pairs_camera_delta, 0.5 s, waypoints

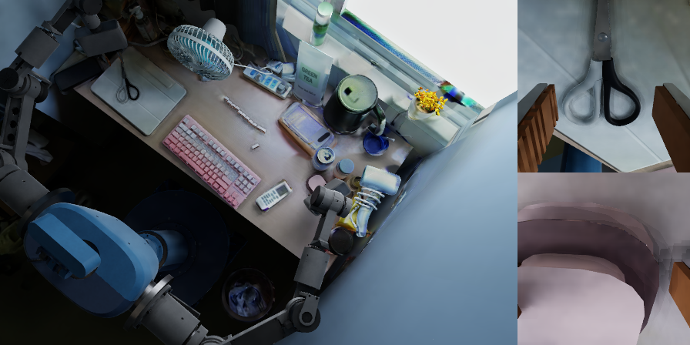R 207 66 1404, -10 -10 99, -82 57 -3, 57. L -498 -386 1401, 8 43 90, 97 -26 4, 39. Camera 1421, -1 -16 -99

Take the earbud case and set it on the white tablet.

R: position x=+0 y=+1 z=+0 rotation rx=+0.0 ry=+0.0 rz=+0.1 grip=-57 | L: position x=+0 y=+0 z=+0 grip=+1
